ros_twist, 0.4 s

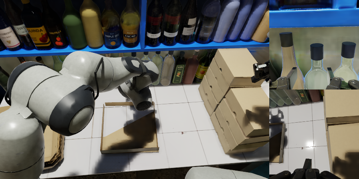R 330 -461 481, 31 13 -94, 0 -99 -14, 0. L 670 -30 260, 98 9 -18, 10 -100 0, 56. Camera -110 -21 962, 64 -1 -77, -2 -100 0

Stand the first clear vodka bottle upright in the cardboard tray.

right_twist: {linear: {x: 0.000, y: 0.000, z: 0.000}, angular: {x: 0.00, y: 0.00, z: 0.01}}
right_gripper: {position: 0.000}
left_twist: {linear: {x: 0.073, y: 0.005, z: -0.001}, angular: {x: 0.00, y: 0.00, z: 0.00}}
left_gripper: {position: 0.056}
